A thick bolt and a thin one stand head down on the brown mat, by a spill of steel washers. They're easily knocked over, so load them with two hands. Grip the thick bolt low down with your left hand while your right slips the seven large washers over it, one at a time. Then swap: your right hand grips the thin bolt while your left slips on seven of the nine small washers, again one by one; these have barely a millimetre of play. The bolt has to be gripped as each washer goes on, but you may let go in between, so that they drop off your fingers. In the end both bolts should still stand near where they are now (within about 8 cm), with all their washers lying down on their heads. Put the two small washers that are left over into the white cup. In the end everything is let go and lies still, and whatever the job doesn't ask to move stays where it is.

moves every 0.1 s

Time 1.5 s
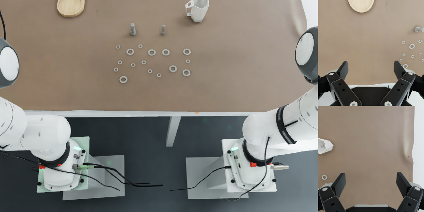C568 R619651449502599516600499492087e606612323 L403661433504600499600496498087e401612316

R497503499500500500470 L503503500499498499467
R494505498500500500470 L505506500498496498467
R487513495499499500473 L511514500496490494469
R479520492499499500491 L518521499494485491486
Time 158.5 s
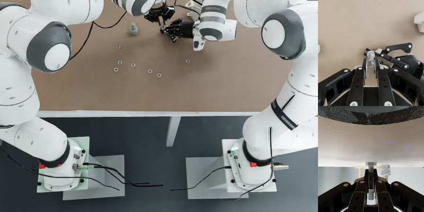C568 R507741442415541533464501407010e595627353 L509727440517597515598482508018e425626344

R501506498 L503494506499503500490
R501506498 L502495505
R501506498 L501497503
R501506498 L501499501
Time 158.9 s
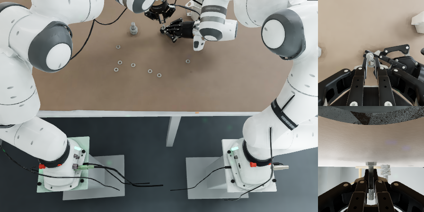C568 R507741442415541533464501407010e595627353 L509726442517597515598482506018e425627344

R501506498
R501506498
R501506498
R501506498
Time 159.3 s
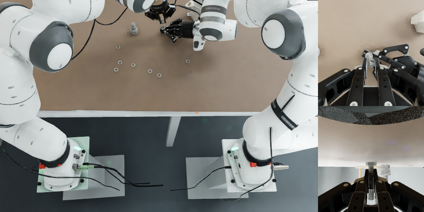C568 R507741442415541533464501407010e595627353 L509726441517597514598482506018e426627344

R501506498
R501506498
R501506498 L500502500
R501506498 L501506500
R501506498 L501508500
R501506498 L501510501
R501506498 L501510501
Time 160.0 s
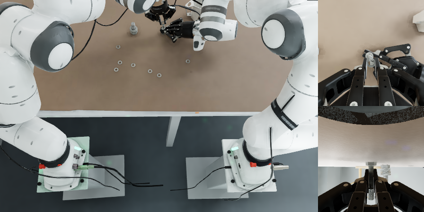C568 R507741442415541533464501407010e595627353 L509728441517598513598482506018e426627345

R501506498 L501509502
R501506498 L502508502
R501506498 L502507503
R501506498 L503506503
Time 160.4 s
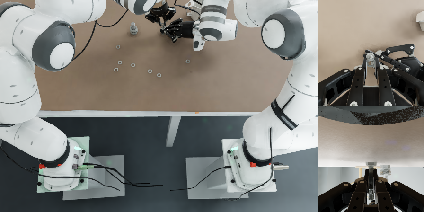C568 R507741442415541533464501407010e595627353 L509730441516598512598483506018e426628346

R501506498 L503506504
R501506498 L504505505
R501506498 L505505505
R501506498 L505505506
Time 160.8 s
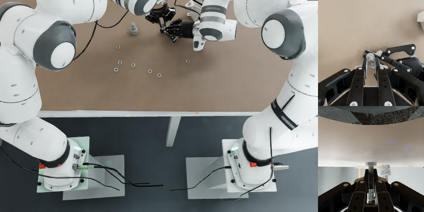C568 R507741442415541533464501407010e595627353 L510731441517598512598483506018e427629346

R501506498 L506505507
R501506498 L504505506
R501506498 L502506504
R501506498 L502506503
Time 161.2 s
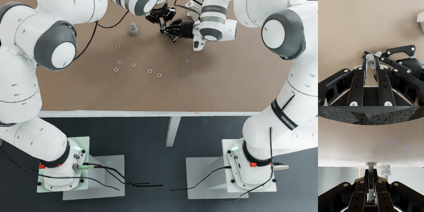C568 R507741442415541533464501407010e595627353 L510732441517598512598482506018e427629346

R501506498 L502506503
R501506498 L502506503
R501506498 L502506503
R501506498 L502506503
R501506498 L502506503
R501506498 L501506501
R501506498 L500504500
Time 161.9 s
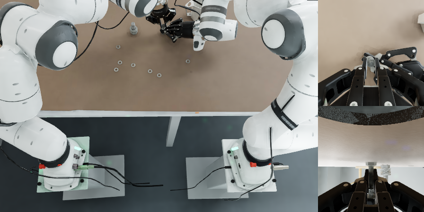C568 R507741442415541533464501407010e595627353 L510733442517598513598482507018e427630347

R500506498
R500506498 L500496500
R500506498 L500495500
R500506498 L500495500
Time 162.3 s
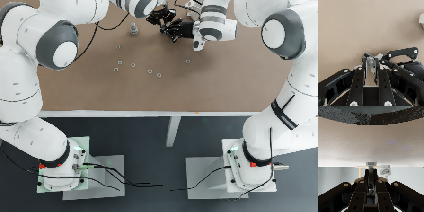C568 R507741442415541533464501407010e595627353 L510734442518598513598482506018e427630347

R501506498 L500495500
R500506498 L500495500
R500506498 L500495500
R500506498 L500496499
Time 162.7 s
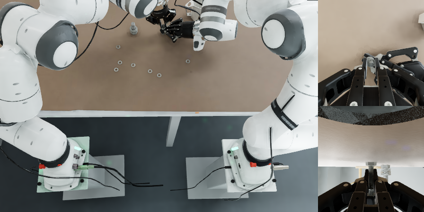C568 R507741442415541533464501407010e595627353 L510734442517598514598482506018e427630347

R500506498 L500496499
R500506498 L500498499
R500506498
R500506498
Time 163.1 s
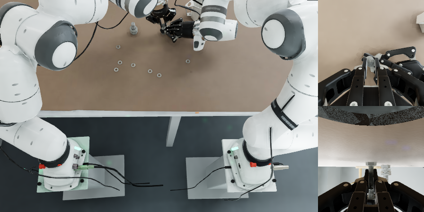C568 R507741442415541533464501407010e595627353 L510733442517597514598482505018e427629347

R500506498
R500506498
R500506498 L500502499
R500506498
